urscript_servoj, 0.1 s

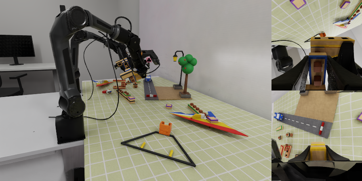R joints 23 88 -67 22 36 19, 366 -88 172, 47 45 -76, -2 -86 -52, 31. L joints -22 102 -74 -68 59 -53, 304 -32 186, -2 -85 -52, 88 -26 39, 31. Camera 32 -842 319, 35 89 -28, 93 -36 1
servoj([0.3992, 1.5429, -1.1733, 0.3784, 0.6325, 0.3258]) # right
rq_move(175) # right
servoj([-0.3818, 1.7754, -1.2875, -1.1821, 1.0288, -0.9206]) # left
rq_move(176) # left

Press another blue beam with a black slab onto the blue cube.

rq_move(255) # right
servoj([-0.3907, 1.7926, -1.2968, -1.1867, 1.0202, -0.9192]) # left
rq_move(255) # left
